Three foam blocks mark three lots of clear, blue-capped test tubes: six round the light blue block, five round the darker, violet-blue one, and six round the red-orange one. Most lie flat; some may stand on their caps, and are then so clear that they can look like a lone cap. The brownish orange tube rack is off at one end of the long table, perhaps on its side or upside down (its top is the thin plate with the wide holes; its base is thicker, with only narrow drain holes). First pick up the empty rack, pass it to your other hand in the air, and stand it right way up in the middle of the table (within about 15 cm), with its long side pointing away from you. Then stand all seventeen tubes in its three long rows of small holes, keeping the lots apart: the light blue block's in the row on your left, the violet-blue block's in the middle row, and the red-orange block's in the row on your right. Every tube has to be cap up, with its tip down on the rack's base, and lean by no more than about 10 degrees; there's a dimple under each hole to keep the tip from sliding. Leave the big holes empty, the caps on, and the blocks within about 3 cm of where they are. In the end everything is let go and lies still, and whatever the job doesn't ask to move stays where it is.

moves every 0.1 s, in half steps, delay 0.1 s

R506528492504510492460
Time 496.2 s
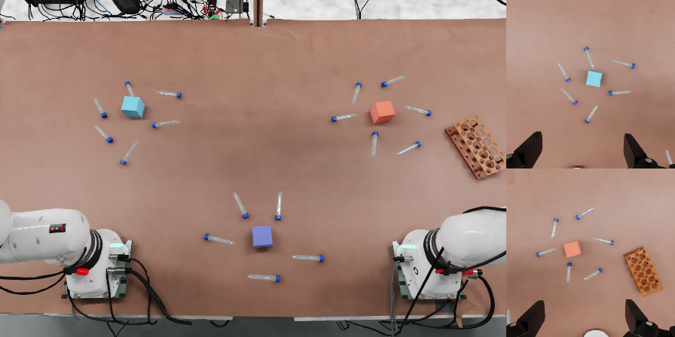C570 R646630398499600495600501492089e639591288 L382639407499600494600502507089e375591295

R510556482506520484460
R516580472510526478460
R512592458510526478465
R512592446512526478479
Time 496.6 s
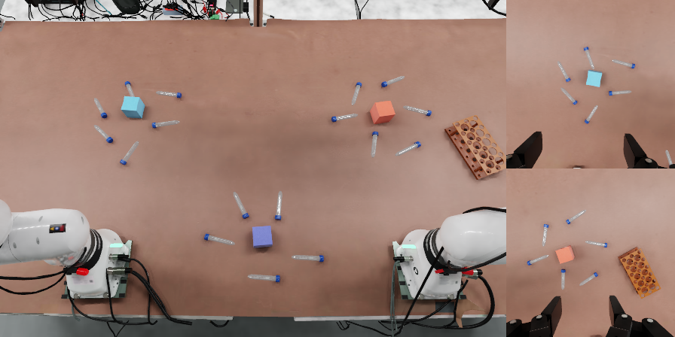C570 R648638399505600497599495484052e639590286 L382639407499600494600502507089e375591295

R508562448510518484490
R510560450512518484500
R514562454514520484500
R518574456514522482500
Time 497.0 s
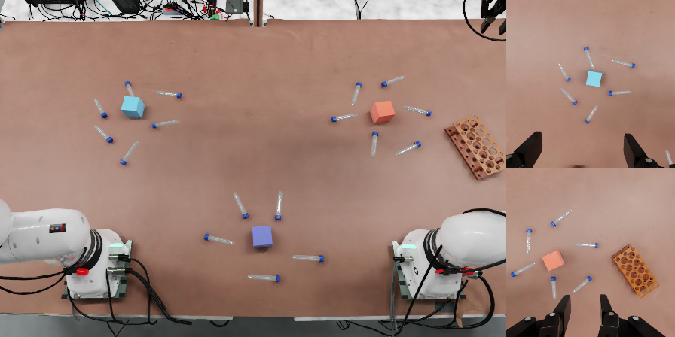C570 R650650395513599499596488475036e638589277 L382639407499600494600502507089e375591295

R514558460512518486500
R514562460512518484500
R518564460514520484500
R522572460516522482500
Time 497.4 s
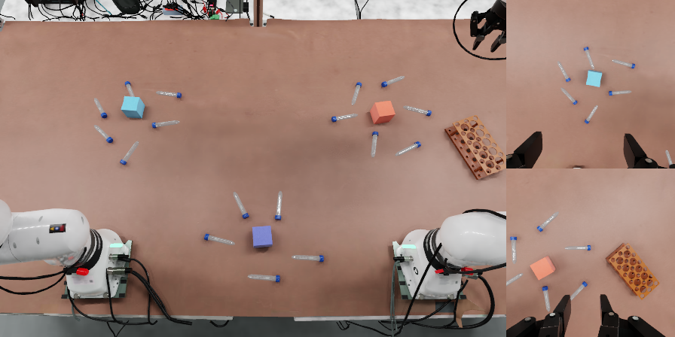C570 R651661391519598502593482466036e638589271 L382639407499600494600502507089e375591295

R518554464514516486500
R522556462516518484500
R524558464516520484500
R526568462518522482500
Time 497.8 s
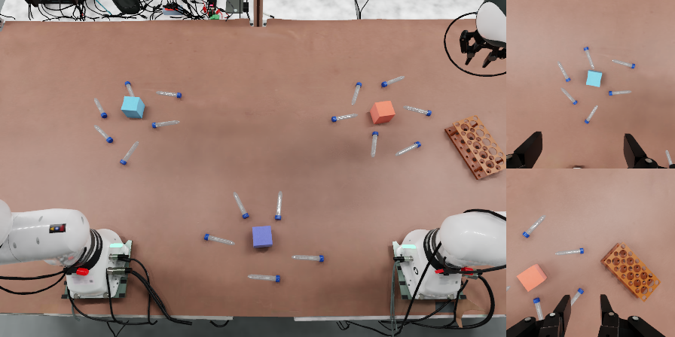C570 R653672388526596504588478458036e637589267 L382639407499600494600502507089e375591295

R520550466516516486500
R522554466516516486500
R524556468518518484500
R530566466520522482500
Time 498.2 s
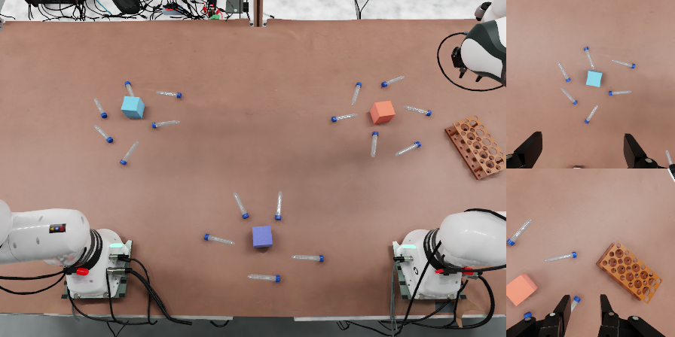C570 R656683385532594507583475450036e636589264 L382639407499600494600502507089e375591295

R522548470516516486500
R522552470518516486500
R526554472520518484500
R530566472522520482500
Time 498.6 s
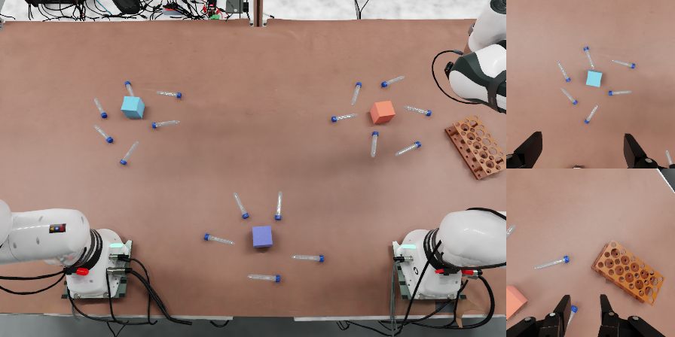C570 R658694382539591510577473442036e635589264 L382639407499600494600502507089e375591295

R522548474518516488500
R522554476518516488500
R526558480518516486500
R530572482522518484500
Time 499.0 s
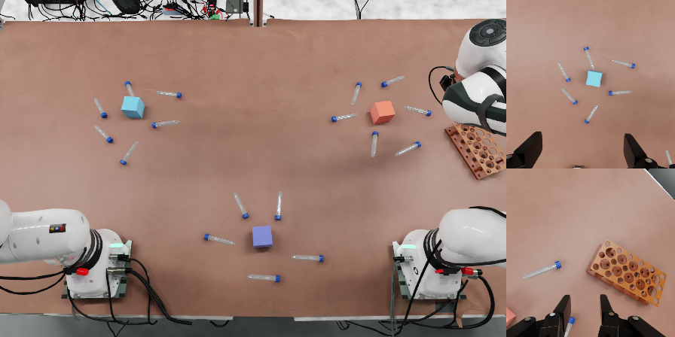C570 R661704379546588513570473434036e633589264 L382639407499600494600502507089e375591295

R522560486516514490500
R522568488516516492500
R526570494518516490500
R528576496520518488500
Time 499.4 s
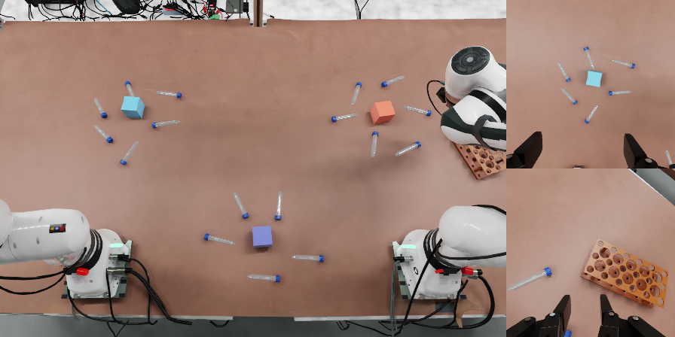C570 R665713376553583517563474427036e632589268 L382639407499600494600502507089e375591295

R528590494522520488500
R526596494524522488500
R520580498522518492500
R520574500522518492500
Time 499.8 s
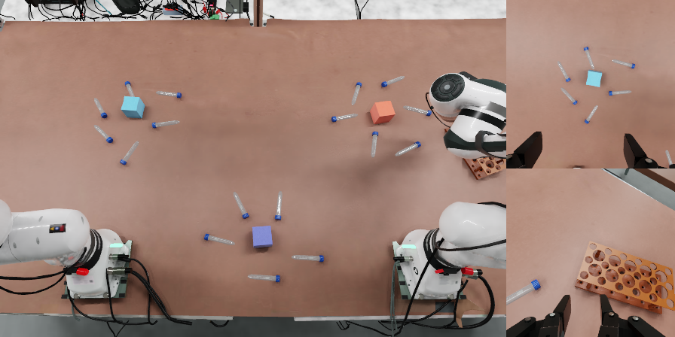C570 R669725374562576520554478419036e633589278 L382639407499600494600502507089e375591295

R522562506522518490500
R524548512524518488500
R522542516524516488500
R520536518522514488500
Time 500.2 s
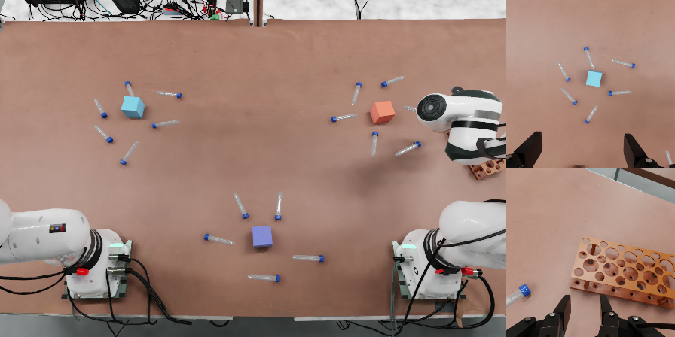C570 R672735372567571522546484413036e637591289 L382639407499600494600502507089e375591295

R518530518520514490500
R514524518518512492500
R508516518516508494500
R508514518518508492500
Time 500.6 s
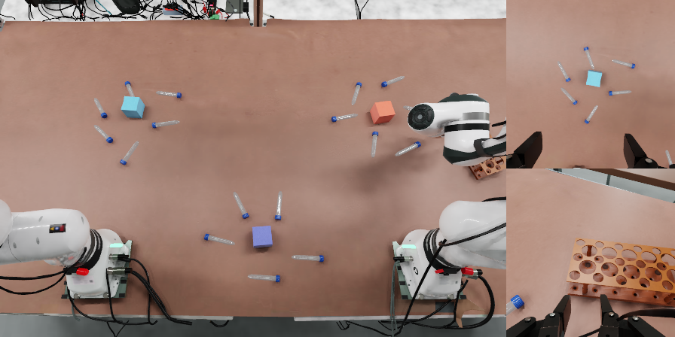C570 R674739373571566523540489409036e639593297 L382639407499600494600502507089e375591295

R508512518520508490500
R508512516522508488500
R504514516522508490500
R502512516516506492500
